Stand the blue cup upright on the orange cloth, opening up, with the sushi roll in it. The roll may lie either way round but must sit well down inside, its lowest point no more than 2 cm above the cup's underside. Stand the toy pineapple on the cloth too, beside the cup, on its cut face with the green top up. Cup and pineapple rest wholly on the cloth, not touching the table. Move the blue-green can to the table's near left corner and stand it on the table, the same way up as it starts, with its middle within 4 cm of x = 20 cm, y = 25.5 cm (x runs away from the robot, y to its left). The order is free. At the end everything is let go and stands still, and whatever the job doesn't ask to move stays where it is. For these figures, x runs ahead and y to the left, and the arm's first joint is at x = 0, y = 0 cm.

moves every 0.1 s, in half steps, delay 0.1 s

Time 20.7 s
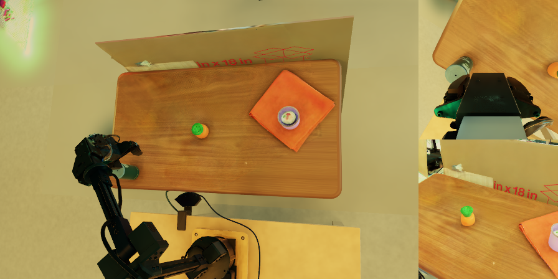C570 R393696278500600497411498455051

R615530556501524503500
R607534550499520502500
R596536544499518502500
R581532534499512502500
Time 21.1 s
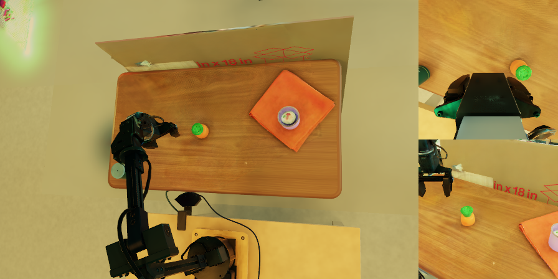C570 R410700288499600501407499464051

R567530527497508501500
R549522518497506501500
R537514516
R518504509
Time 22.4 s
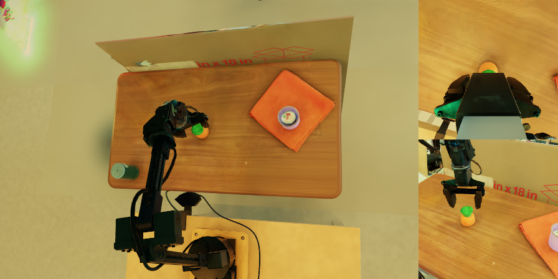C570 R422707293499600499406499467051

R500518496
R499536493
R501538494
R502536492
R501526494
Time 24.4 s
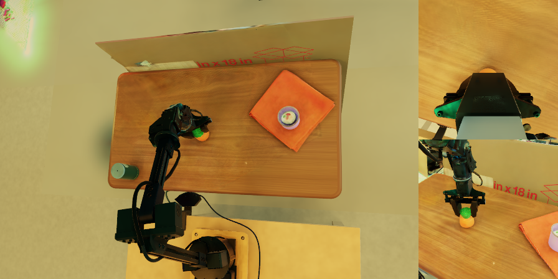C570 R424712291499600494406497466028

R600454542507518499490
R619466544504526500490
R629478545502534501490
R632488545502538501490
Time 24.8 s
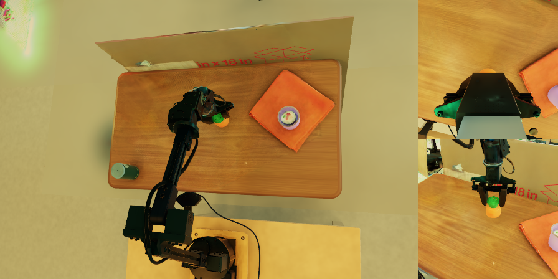C570 R447703302499600500402499483028

R629502541500536500490
R624506538500534500490
R610512535500524500490
R597520529500516500490
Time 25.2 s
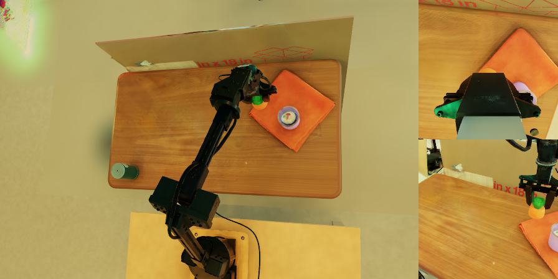C570 R470704310499600500400499502028

R574526522499510502490
R557528515
R529526508
R512524504
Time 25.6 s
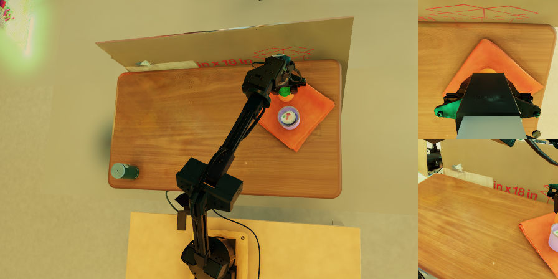C570 R479710312498600498400498505028

R503514504
R503506504
R503502504
hold
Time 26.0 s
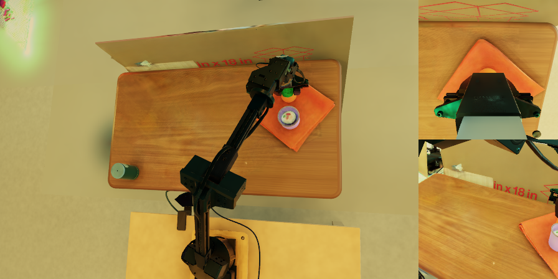C570 R479711313498600499400498505028

hold
hold
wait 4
R502502501500500500525
R500500500501500498525
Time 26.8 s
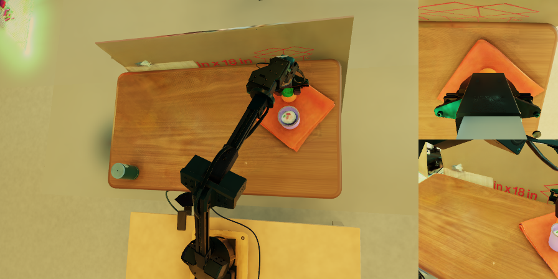C570 R479711313498600499400498505031

R499482497500500500520
R496454498
R468434484
R440422467
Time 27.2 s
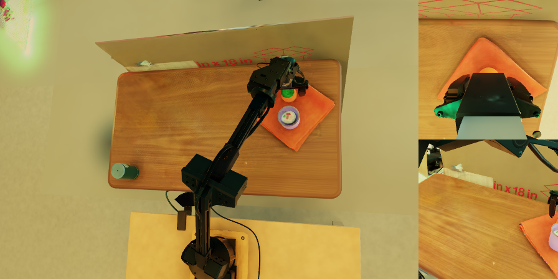C570 R477708310497600497400497505051

R433412464
R429420468
R444440474
R461454480
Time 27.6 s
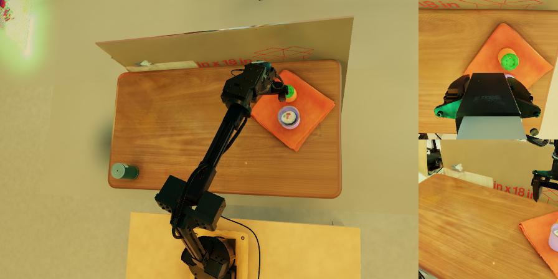C570 R467696305498600499400498505051

R478472491
R489484495
R493490496
R496490496
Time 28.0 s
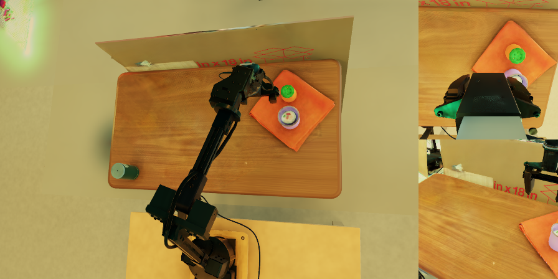C570 R465694304498600499400498504051

R496490496
R495490497
R496494498
R497496496
R498498499
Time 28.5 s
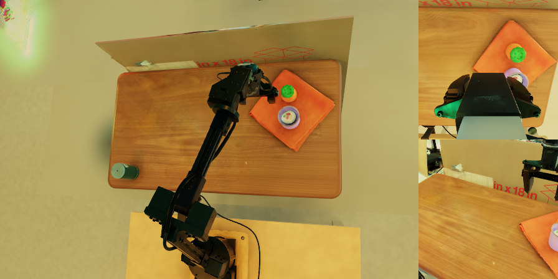C570 R464693304498600499400498505051

hold
hold
hold
hold
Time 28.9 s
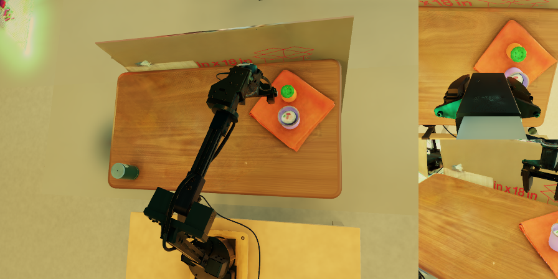C570 R464693304498600499400498505051

hold
hold
hold
hold
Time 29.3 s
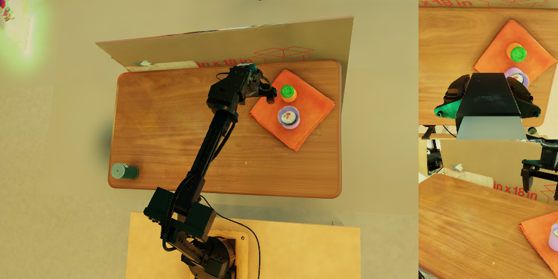C570 R464693304498600499400498505051

hold
hold
hold
hold
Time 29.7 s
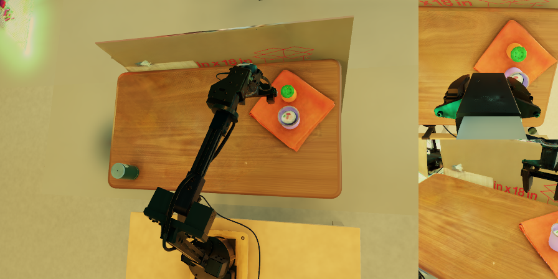C570 R464693304498600499400498505051

done
